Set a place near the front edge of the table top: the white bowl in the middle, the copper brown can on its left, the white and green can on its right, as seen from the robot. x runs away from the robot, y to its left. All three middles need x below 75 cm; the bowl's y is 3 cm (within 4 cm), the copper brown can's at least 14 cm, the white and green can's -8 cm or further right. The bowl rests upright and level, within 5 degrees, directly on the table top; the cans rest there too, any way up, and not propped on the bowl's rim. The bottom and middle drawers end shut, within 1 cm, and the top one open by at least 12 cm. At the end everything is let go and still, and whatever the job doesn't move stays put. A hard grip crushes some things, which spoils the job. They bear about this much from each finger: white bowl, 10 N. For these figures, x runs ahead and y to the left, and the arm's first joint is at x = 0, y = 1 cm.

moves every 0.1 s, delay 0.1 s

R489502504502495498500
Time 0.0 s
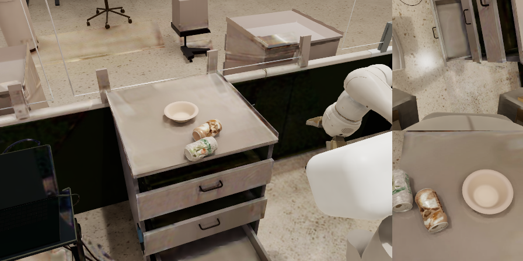C537 R590665434473595514514518403163e633625339

R479503509505489496500
R464506514507482495500
R457508517508479493500
R454509517509477492500
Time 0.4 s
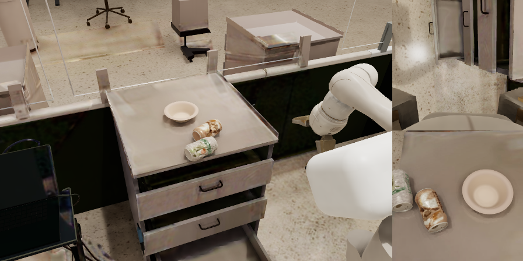C537 R578666440477596518537526411163e630626344

R454508516510476492500
R456508516510476492500
R456508516509476492500
R457508515509476492500
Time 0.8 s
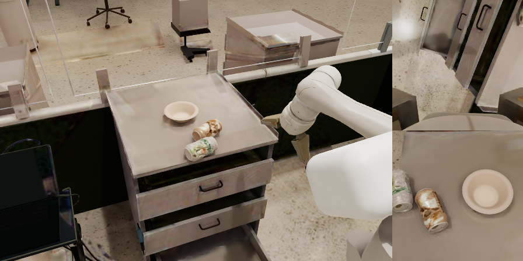C537 R561669448481595526569531435163e625627353

R457507516510476492500
R459506515510476492500
R458507515509476493500
R458507516509477493500
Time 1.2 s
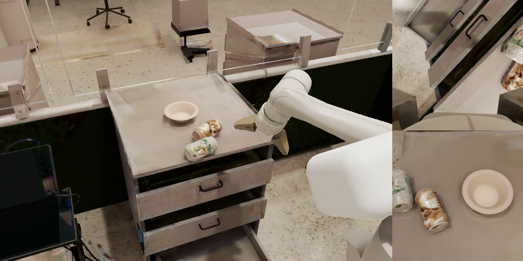C537 R544671455482592534590529469163e618628362

R458507516510477492500
R457507515510476492500
R457507515509476492500
R456508516509477492495
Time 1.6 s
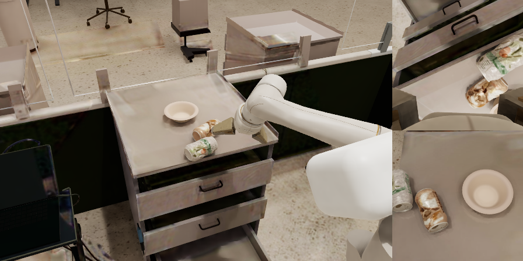C537 R527673462480589541598519507163e611630370

R455508517509477493495
R454508517509477493500
R454509517509478493500
R463508514507484495500
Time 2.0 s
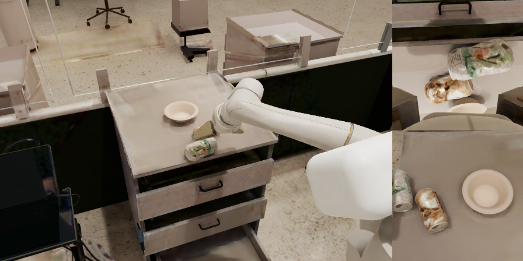C537 R509676470474585546591505542159e602633379

R473506511505489496500
R487503506502494498500
R496502502
Re498497497
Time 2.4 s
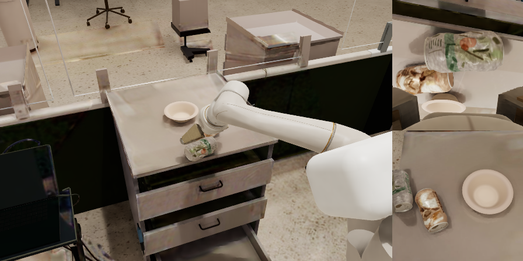C537 R502677472472584547586500551159e597635383

Re498497497
hold
hold
hold
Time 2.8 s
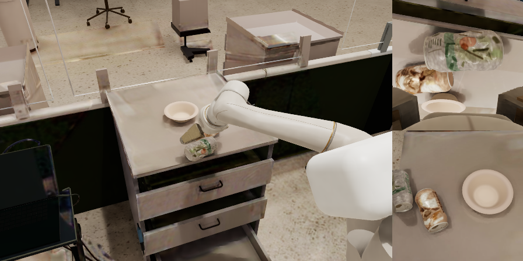C537 R502677472472584546586500551159e597634383

hold
hold
hold
hold
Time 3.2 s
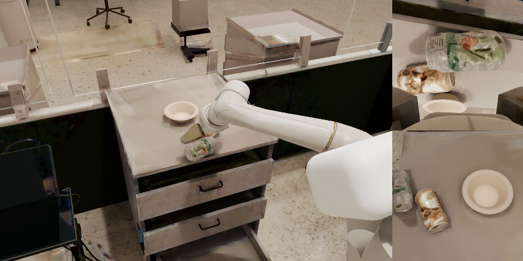C537 R502677473473584547586500551159e597634383

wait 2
R497510500
R495519500
R497531500
R499537500
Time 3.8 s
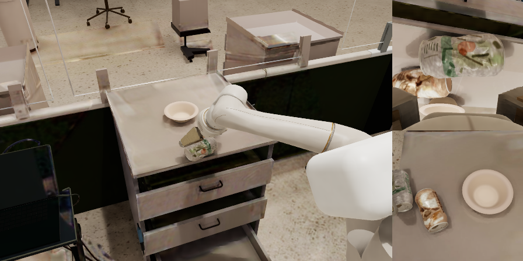C537 R500684472472584547586500551159e597635383

R501533500
R501525500
R501513500500500500460
R501505500500500499460
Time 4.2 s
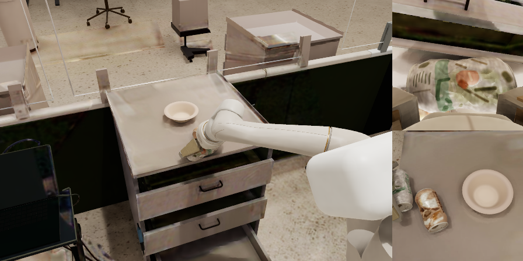C537 R500694472472584547586500551145e597636384

R501501501500501500460
R500500501500501500460
R500500501500500500460
R500500500500500500460
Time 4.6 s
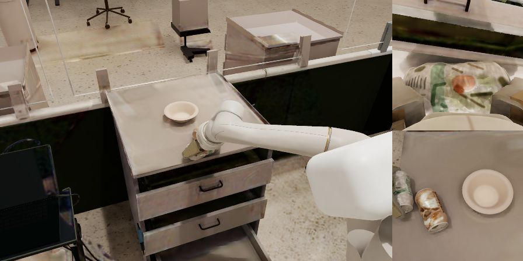C537 R500694472473584547586500551131e597636384

R500487500
R500473500
R499462501
R499459500
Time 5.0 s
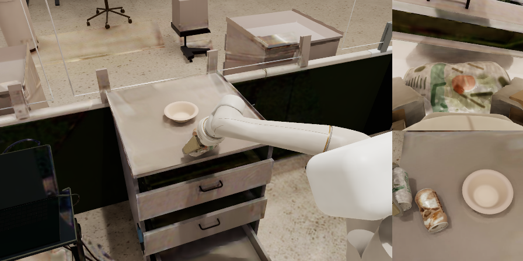C537 R501686473473584546586500551130e597635384

R498474500
R498490500
hold
hold
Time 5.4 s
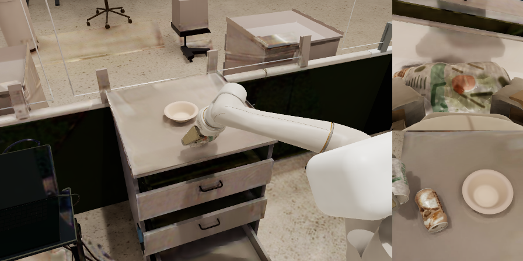C537 R500679473473584547586500551130e597635383

hold
R509499505
R518500509500498500490
R532499517
R540499522500498500490
R548499527500497500490
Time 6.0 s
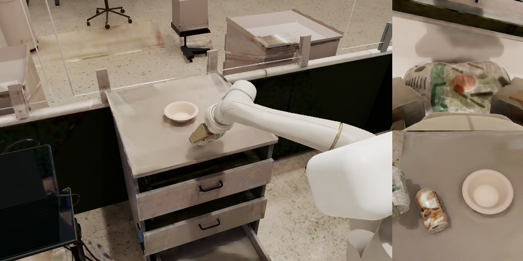C537 R511679478471584545584500555130e601635382

R554500530500497500490
R556500531500498500490
R556501531500498501490
R549510527500498501490
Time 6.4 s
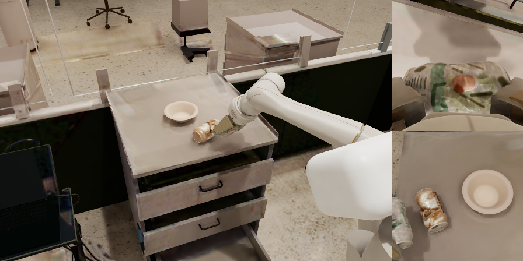C537 R532678489468584544580500560130e610637382

R544520524500498500490
R527529514
R514534507
R504529501
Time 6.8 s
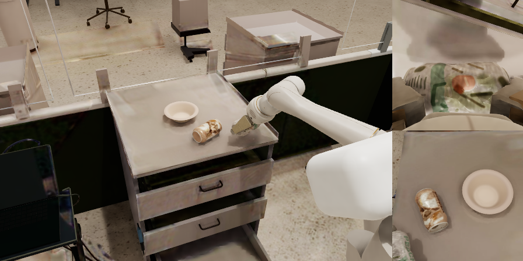C537 R543688496467584543579499562130e615640383

R502521500
R501511500499500500521
R501505500499500500521
R500501500500500500516
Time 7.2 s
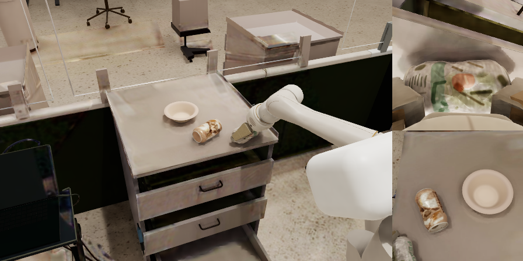C537 R544693496467584543579500562148e616641384

hold
hold
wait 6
R500486500
R500471500
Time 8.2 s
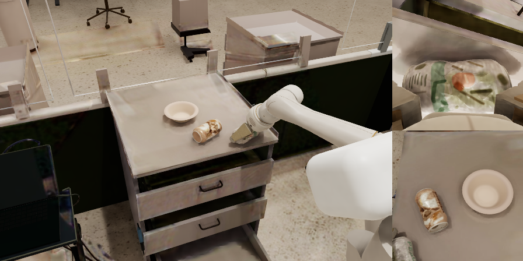C537 R544692496467585542579500561149e615641384

R489457501
R480453502502500502500
R456470502504499503505
R439489503505499504505
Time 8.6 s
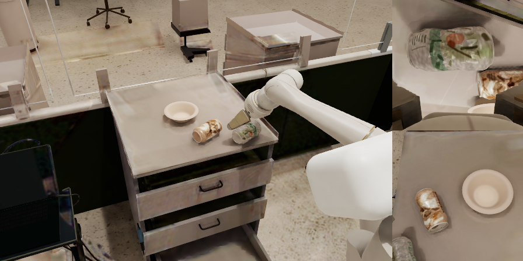C537 R536676497466582545579500561151e609640386

R430500502504497504505
R433503502504497503500
R447502502503499503500
R461501501502499502500
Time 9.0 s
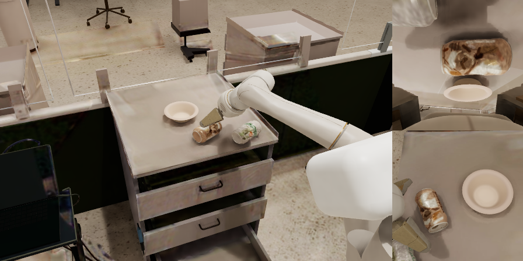C537 R510677498460578549578500563155e600641391

R482500501
R493500500
hold
hold
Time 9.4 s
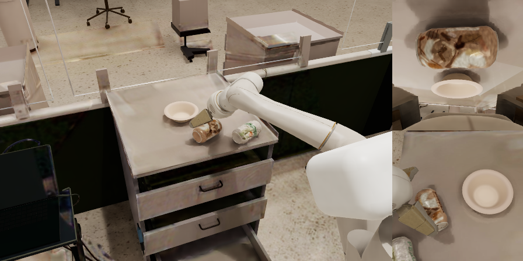C537 R506677498460577550578500563155e596642392

R500510501
R500521501
R501533500
R501537500
R502533500
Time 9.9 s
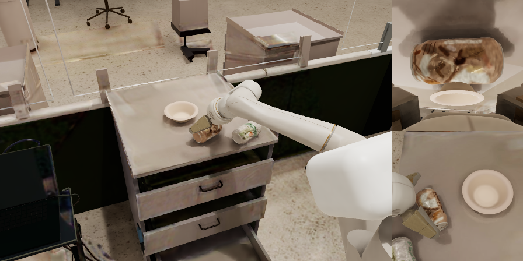C537 R505687499459576550578500563156e597643393

R502526500
R501513500500500500460
R500505499500500500460
R500501500500500500460
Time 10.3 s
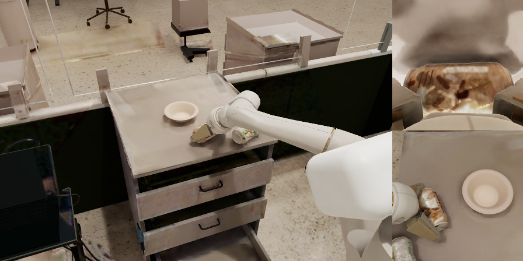C537 R506694499460577550578500563130e598644393

R500501500500500500460
R500500500500500500460
R500500500499500500460
R500491499
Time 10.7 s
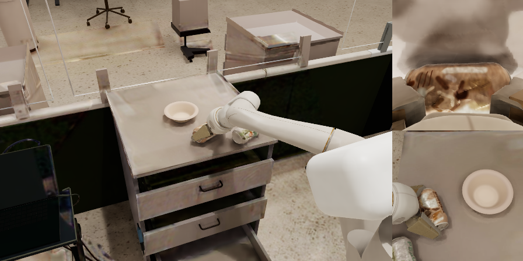C537 R506694499460577550578500563129e598644393

R500483500
R499475500
R499471500
R499481500
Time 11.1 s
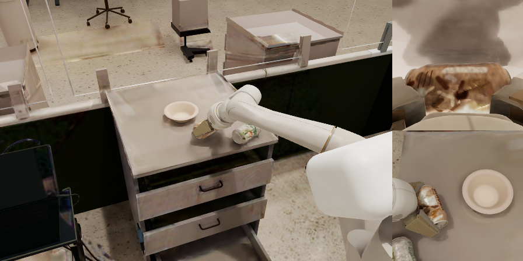C537 R506686499460577549578500563129e598643393

R499492500
hold
hold
R492499494500503500490
R484498488500505500490
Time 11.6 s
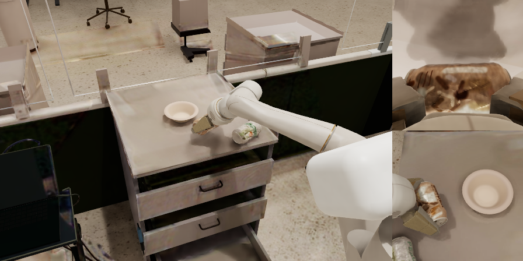C537 R505684498461577551579501561129e596642392

R472499478500508499490
R466499473501511499490
R456498464501512500490
R453498462500513500490
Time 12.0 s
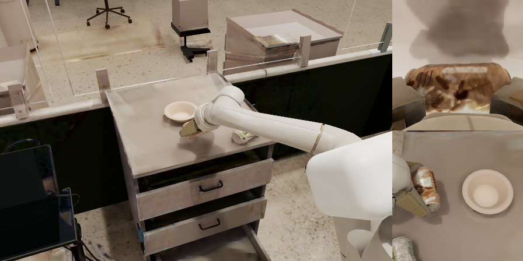C537 R493684488470577557589500546129e587639390

R450498460500513500490
R450499460500514499490
R450500461500514499490
R450502463500513500490
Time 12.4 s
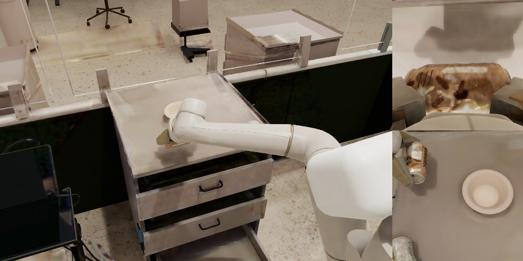C537 R475683473485577562597500524129e572638389

R461515471500509500490
R473525480500506500490
R489524491500503499490
R495520496
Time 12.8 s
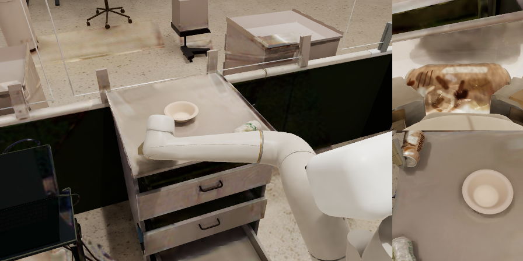C537 R463691464491577563599500514128e560640389

R500510500500500500522
R501504500500500500522
R500501500500500500518
hold
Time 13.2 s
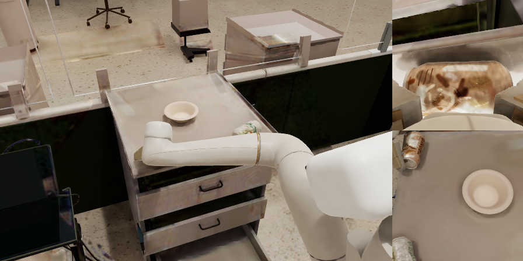C537 R463693464491577563599500514149e559641389

hold
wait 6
R500487500
R500473500
R500459503500501502500
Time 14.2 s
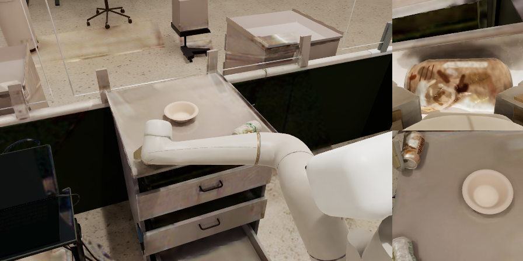C537 R464689464492577563599499514149e559640389

R501451506500502504500
R504459523501505512500
R506471538501508520500
R513485548500511523500
